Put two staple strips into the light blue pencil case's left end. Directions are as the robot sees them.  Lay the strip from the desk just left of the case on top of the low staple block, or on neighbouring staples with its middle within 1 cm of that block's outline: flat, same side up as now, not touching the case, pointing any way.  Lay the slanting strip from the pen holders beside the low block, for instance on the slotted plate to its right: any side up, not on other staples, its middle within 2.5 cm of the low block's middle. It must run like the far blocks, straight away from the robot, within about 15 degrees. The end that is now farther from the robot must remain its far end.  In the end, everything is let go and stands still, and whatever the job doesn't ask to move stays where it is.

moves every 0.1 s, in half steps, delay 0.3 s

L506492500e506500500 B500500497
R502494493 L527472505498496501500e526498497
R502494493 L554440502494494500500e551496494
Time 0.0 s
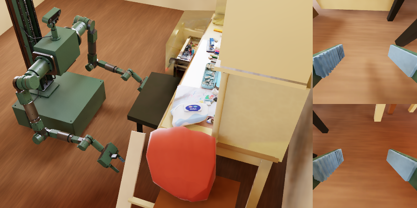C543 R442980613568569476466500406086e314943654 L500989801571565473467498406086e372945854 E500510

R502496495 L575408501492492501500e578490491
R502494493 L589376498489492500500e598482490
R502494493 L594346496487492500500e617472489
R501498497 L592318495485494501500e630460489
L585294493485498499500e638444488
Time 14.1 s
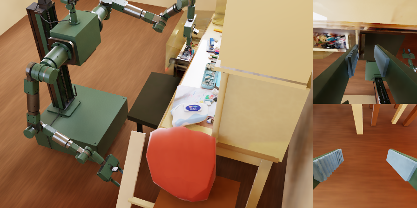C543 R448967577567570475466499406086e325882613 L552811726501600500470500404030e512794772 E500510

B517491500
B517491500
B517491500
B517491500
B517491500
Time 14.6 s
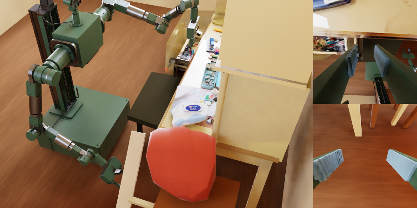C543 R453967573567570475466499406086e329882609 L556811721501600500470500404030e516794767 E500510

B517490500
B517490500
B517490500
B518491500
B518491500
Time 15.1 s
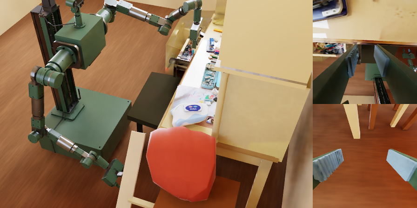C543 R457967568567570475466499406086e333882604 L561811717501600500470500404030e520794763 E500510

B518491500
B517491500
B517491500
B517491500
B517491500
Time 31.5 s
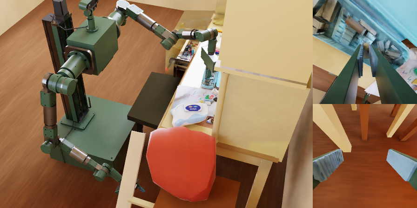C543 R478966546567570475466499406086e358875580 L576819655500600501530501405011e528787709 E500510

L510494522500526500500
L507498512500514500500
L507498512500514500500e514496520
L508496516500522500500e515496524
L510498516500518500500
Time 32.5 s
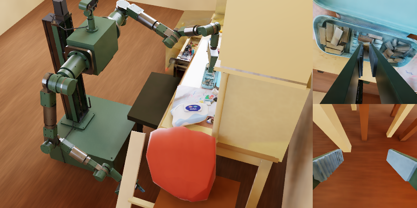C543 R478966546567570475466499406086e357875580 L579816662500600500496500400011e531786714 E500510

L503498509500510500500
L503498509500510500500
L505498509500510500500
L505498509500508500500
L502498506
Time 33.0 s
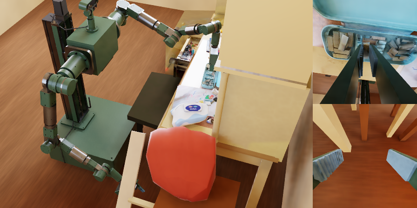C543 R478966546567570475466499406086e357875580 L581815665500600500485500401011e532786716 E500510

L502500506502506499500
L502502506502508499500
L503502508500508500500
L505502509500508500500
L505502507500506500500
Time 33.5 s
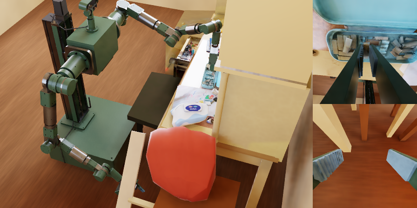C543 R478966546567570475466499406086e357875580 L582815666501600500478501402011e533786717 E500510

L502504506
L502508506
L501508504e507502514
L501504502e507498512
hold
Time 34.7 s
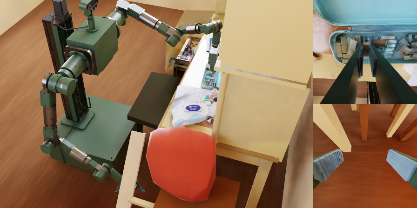C543 R478966546567570475466499406086e357875580 L582817669500600501473501404011e534788720 E500510

L500506500
L500506500
L500504500
L500502500
L500500500500500500514
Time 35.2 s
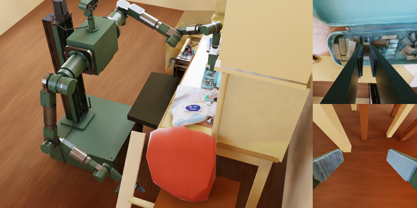C543 R478966546567570475466499406086e357875580 L582819669500600501471501404011e534789721 E500510

L500500500500500500506
hold
hold
hold
hold
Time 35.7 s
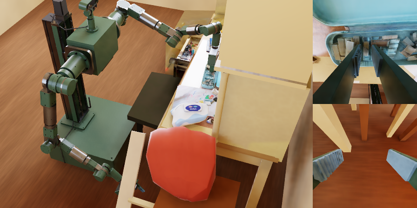C543 R478966546567570475466499406086e357875580 L582820669500600501470501404018e534789721 E500510

hold
L497494497
L495490493
L494482496
L494476500
L492476501
L489478500
L487480500
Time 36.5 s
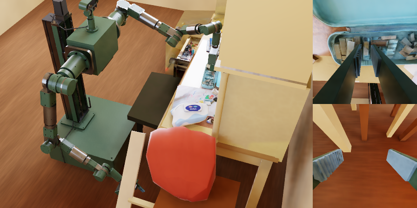C543 R478966546567570475466499406086e357875580 L582818669500600501471501404017e535788721 E500510

L485480501
L485482499500500500512e505492509
L483484500500500500512e506492511
L492490501
L499496503
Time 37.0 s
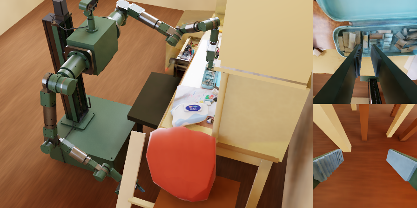C543 R478966546567570475466499406086e357875580 L579813669500600501471501404021e534787721 E500510

hold
hold
hold
hold
hold
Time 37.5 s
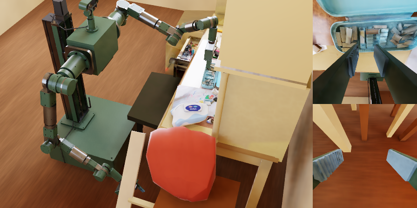C543 R478966546567570475466499406086e357875580 L577811668500600500470501404029e535786721 E500510

hold
hold
hold
hold
hold
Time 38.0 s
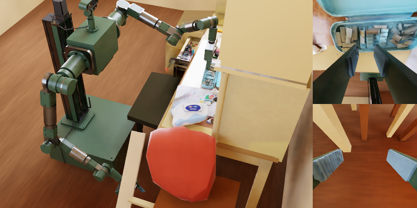C543 R478966546567570475466499406086e358875580 L577811668500600500470501404029e535786721 E500510

hold
hold
hold
hold
hold
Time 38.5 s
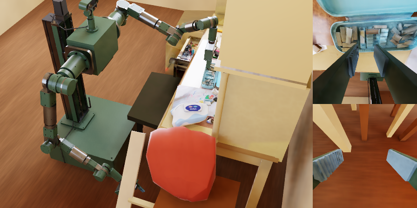C543 R478966546567570475466499406086e358875580 L577811668500600500470501404029e535786721 E500510

done
